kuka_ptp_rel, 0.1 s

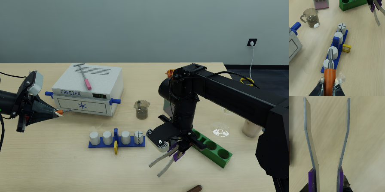R joints 31 126 115 -86 -12 -93, 320 -68 81, -26 10 -96, 81 56 -16, 29. L joints 19 105 95 -81 57 95, 371 284 196, 25 -80 -55, -95 -30 0, 13. Camera -34 30 605, 76 0 -65, -1 -100 0

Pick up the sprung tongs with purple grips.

R: PTP_REL {A1 1.72, A2 -0.71, A3 -0.04, A4 0.90, A5 2.03, A6 8.70}
R: GRIP(26.1)
L: GRIP(0.0)
